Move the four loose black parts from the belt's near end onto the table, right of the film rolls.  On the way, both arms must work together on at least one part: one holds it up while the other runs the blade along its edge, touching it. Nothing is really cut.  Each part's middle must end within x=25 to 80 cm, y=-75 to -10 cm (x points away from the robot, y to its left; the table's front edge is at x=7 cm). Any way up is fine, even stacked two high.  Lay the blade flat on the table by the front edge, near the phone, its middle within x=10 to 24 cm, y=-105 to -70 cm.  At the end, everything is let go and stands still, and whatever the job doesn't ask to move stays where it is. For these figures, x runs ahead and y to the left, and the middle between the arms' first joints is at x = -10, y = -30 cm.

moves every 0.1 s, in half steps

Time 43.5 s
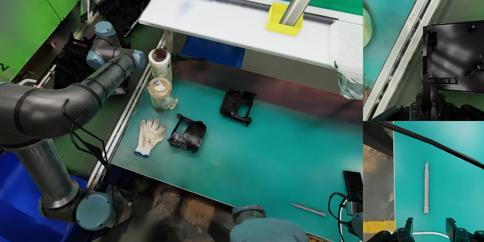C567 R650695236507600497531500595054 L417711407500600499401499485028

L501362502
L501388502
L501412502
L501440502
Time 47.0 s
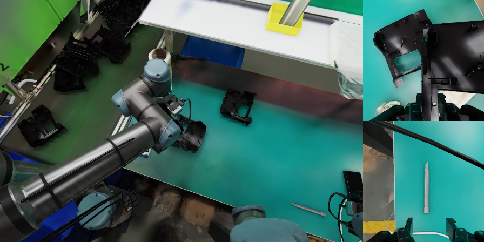C567 R650695236507600497531500595054 L482689336500600500428500431028

L727512464500464500490
L728516473500464500490
L728518479500464500490
L729518483500462500490
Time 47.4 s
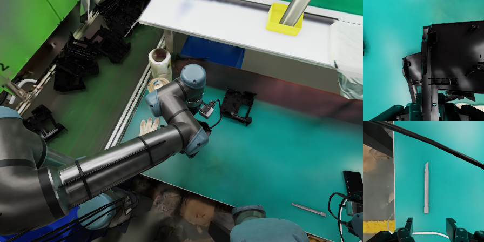C567 R650695236507600497531500595054 L509690333500600500439500420028

L729520485500462500490
L721530485500464500490
L715542487500464500490
L681566489500474500490
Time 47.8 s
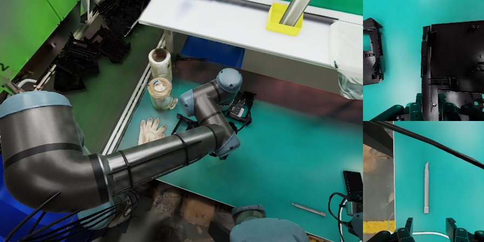C567 R650695236507600497531500595054 L533693331500600500451500413028

L650588490500480500490
L605612493500488500490
L568630496500494500490
L539638497
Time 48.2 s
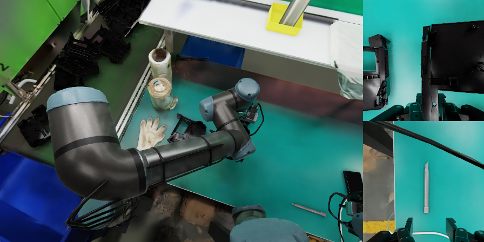C567 R650695236507600497531500595054 L550705330501600500458501409028

L520640498
L508622498
L504602499
L499578498
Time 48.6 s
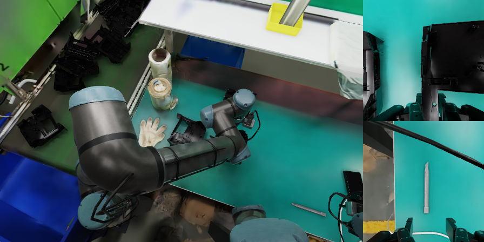C567 R650695236507600497531500595054 L552720330501600500458501409028

L499562498
L499542498
L499528498
L499518498499500502530
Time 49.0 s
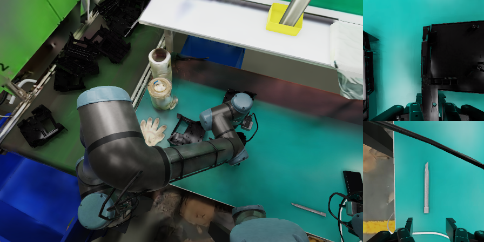C567 R650695236507600497531500595054 L552725330501600500458501409028

L500512500499500502530
L498508501499500502530
L500506500499500502530
L500504500500500500526
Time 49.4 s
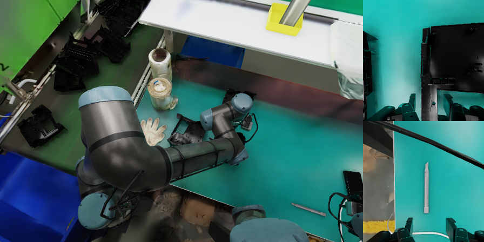C567 R650695236507600497531500595054 L552726330500600500458500409053

L500504500500500500511
L500504500
L500504500
L498504499
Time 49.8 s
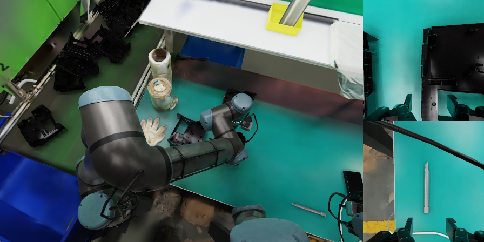C567 R650695236507600497531500595054 L552726330500600500458500409058

L498504499
L498504499
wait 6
L500488500
L500476500
L500438500500500500530
L502400501500500500530
L496362501500500500530
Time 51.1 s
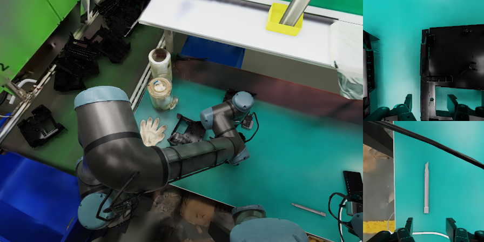C567 R650695236507600497531500595054 L551723330500600500458500409058

L490336501500500500530
L454348501500508500519
L420368499500518500505
L370408500499532498500
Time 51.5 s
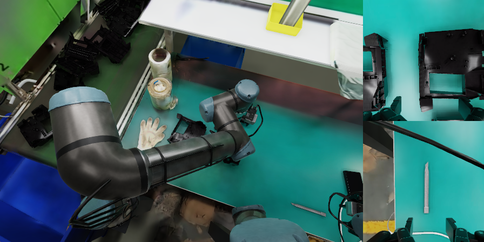C567 R650695236507600497531500595054 L547703330499600500456499410088

L332442497499542498500
L300468496499550498500
L283482495500556500500
L275490495502560499500
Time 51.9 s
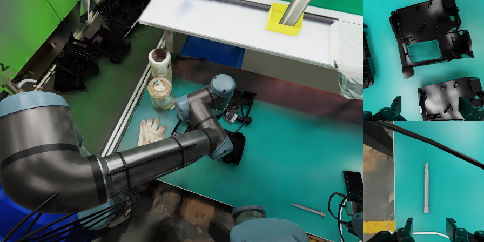C567 R650695236507600497531500595054 L525698330499600499439499421088

L270494494502560499500
L267496496502562499500
L266498494500562500500
L266498494500562500500
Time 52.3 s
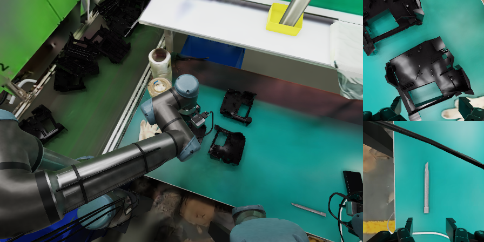C567 R650695236507600497531500595054 L497698329499600500421500439088

L266498494499562498500
L265498492499562498500
L265498492499562498500
L265498492500562500500
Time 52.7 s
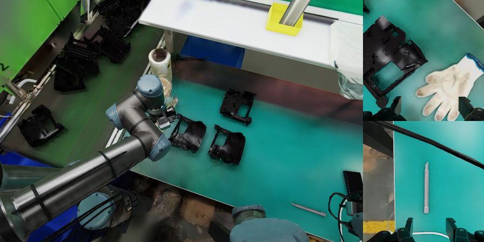C567 R650695236507600497531500595054 L472698329500600500409500458088

L265498492500562500500
L265500492500562500500
L265500492500562500500
L265500492500560500500
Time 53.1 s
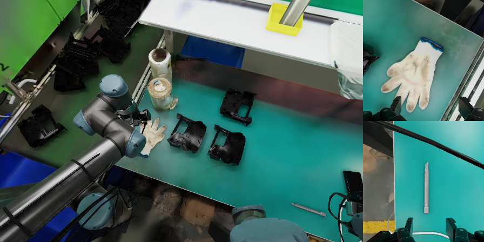C567 R650695236507600497531500595054 L441698329500600500401500486088

L267498489500560500500
L267498489500560500500
L267498489500562500500
L265498490500562500500
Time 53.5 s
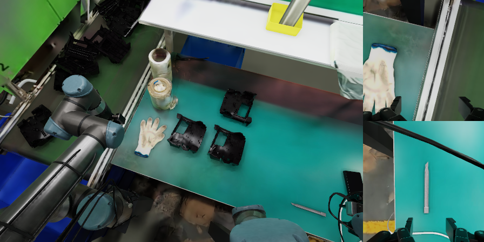C567 R650695236507600497531500595054 L413698328500600499401500512088

L265498492500562500500
L266496494502562499500
L264496494502562499500
L264496494502562499500
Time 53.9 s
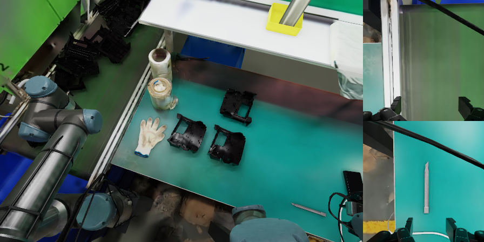C567 R650695236507600497531500595054 L388698327500600499406500534088

L264496492502562499500
L264498492500562500500
L265498492500562500500
L285510494500556500500
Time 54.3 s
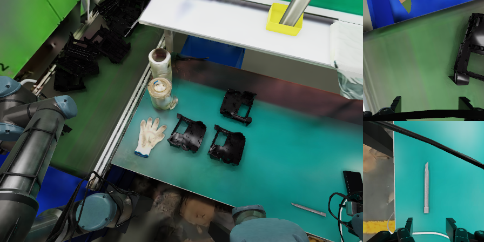C567 R650695236507600497531500595054 L357698326500600499420500560088

L304520495500552500500
L354530494502540499500
L396536496502530499500
L437528498502520499500
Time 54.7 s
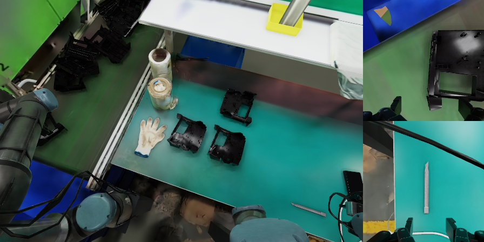C567 R650695236507600497531500595054 L338701326500600500432501573088

L465520500500512500500
L482510501500506500500
L490504501
L494500502
